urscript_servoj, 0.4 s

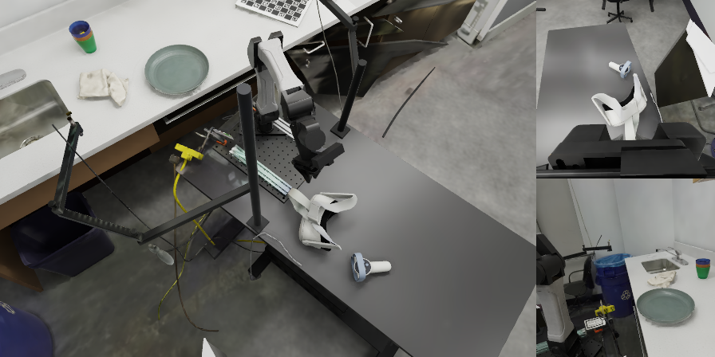R joints 20 83 82 -50 -8 -16, 327 132 152, 53 35 -78, 60 -80 6, 24. Camera 869 -22 1208, -45 2 -89, 2 100 2
servoj([0.3497, 1.4490, 1.4230, -0.8759, -0.1417, -0.2713])
rq_move(174)

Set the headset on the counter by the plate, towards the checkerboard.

servoj([0.5026, 1.6736, 1.3792, -0.7852, -0.3008, -0.5120])
rq_move(170)
